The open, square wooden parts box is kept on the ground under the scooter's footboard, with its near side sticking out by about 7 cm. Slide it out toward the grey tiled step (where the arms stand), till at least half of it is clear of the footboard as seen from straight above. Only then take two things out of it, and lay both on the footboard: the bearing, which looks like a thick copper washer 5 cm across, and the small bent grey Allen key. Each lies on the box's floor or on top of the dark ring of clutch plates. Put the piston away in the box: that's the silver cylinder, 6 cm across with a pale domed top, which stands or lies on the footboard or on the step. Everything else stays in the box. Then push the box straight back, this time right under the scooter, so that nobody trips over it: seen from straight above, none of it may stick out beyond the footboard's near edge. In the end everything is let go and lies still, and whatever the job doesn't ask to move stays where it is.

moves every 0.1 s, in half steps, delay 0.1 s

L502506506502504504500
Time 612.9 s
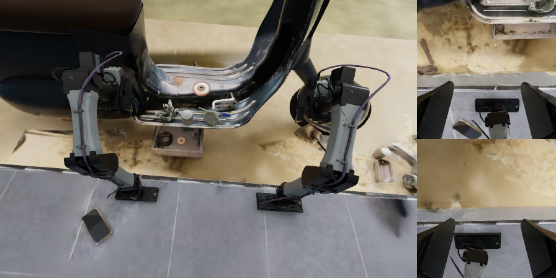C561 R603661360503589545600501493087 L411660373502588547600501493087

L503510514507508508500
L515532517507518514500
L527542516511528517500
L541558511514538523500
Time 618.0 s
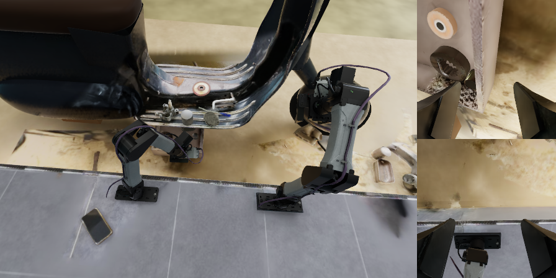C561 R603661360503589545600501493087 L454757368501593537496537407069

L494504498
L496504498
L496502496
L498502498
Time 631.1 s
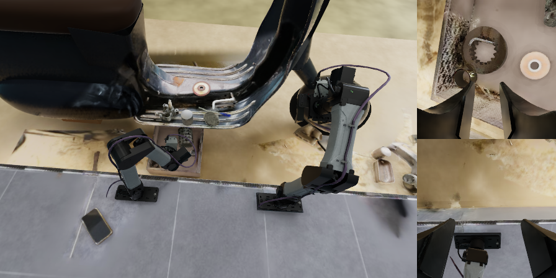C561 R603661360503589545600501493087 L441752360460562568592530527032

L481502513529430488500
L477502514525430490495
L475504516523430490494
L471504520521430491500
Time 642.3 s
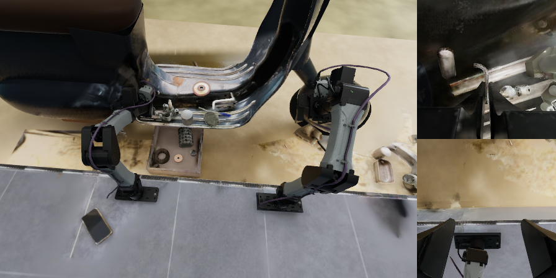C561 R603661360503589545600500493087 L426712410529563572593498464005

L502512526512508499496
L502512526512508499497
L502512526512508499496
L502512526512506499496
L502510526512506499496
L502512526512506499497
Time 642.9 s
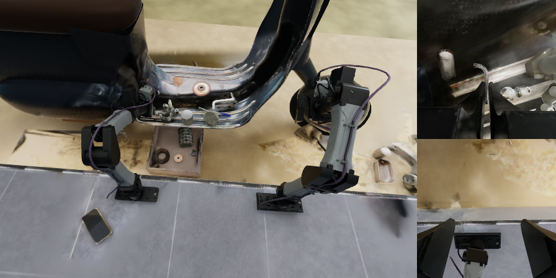C561 R603661360503589545600500493087 L427712411529563572593498464005

L502512526512506499497
L502512524512506499497
L502512524510506499497
L502512524510506499497
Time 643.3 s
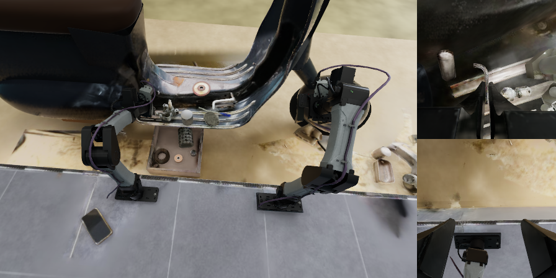C561 R603661360503589545600500493087 L427712411529563572593498464005

L502512524510506499497
L502512524510506499497
L502512524510506499496
L502512524510506499496
L502512522508506499497
L499512516506504502497
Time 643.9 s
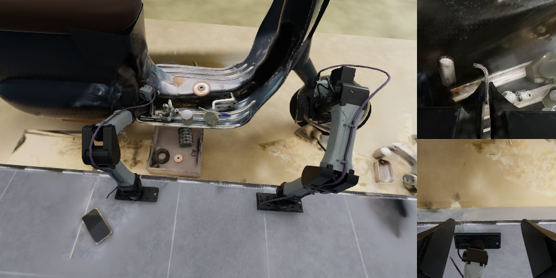C561 R603661360503589545600500493087 L427712412531561573593498462005

L499512512
L497512510
L497512510
L498508504502502502514
L500504500502502500510
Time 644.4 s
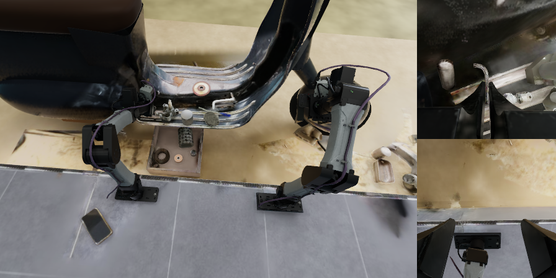C561 R603661360503589545600500493087 L427712413531561573592498462011

L500498496500502500508
L497492492
L495474484498500500500
L492458474496498500500
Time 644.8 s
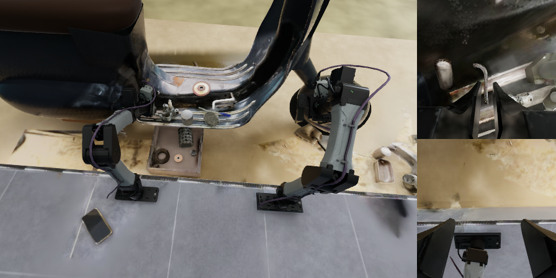C561 R603661360503589545600500493087 L427712411532562572592498461015

L492436444494492500510
L493414426498486500510
L496404408502474500521
L501414394502462500515
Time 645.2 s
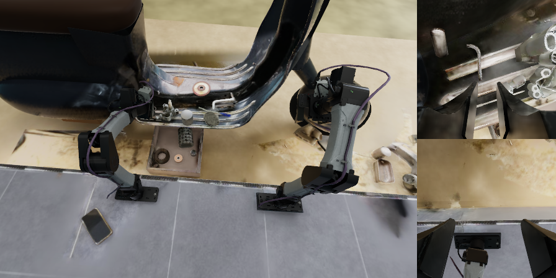C561 R603661360503589545600500493087 L426704402528564571594497466030

L529436396492448501523
L550446408484436501515
L570448437482430501518
L571438459484422501510
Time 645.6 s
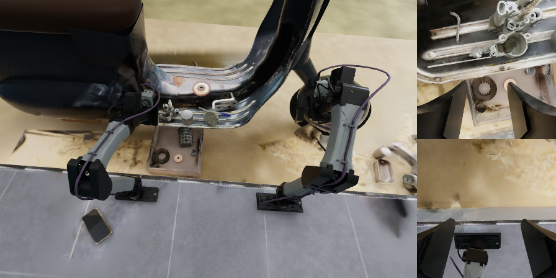C561 R603661360503589545600500493087 L438697385515572568598497482056

L575430481486420503514
L575444487482420503508
L573454485478422508512
L571456479479424509507
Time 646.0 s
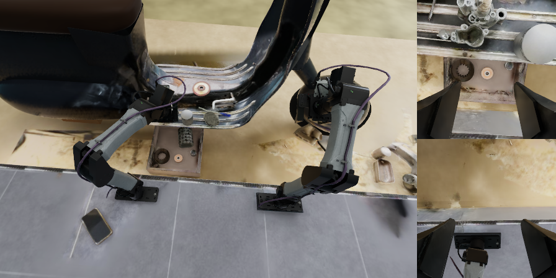C561 R603661360503589545600500493087 L457689383494580560599499511072

L577454487482430507511
L580456494484436505507
L563482512492450501507
L546508525498462500500
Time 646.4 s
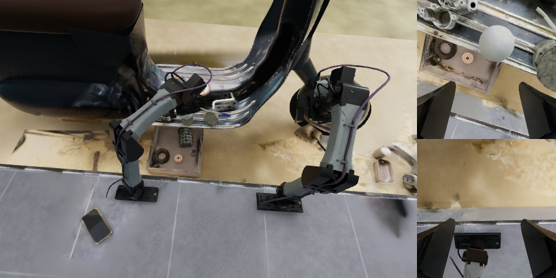C561 R603661360503589545600500493087 L478684386481585549592499538084

L509524519500476504500
L502520526504486504500
L491512519506492504500
L487508515506494504500
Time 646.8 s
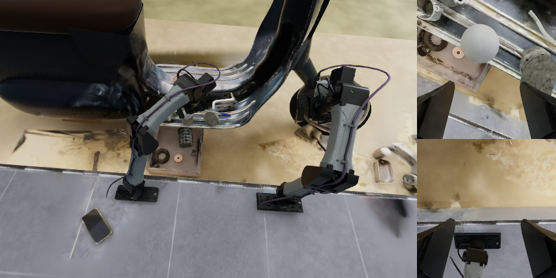C561 R603661360503589545600500493087 L480687387478586545590501543085

L489506513506494504500
L491496517510496501500
L495488518512496499500
L495486518512496499500
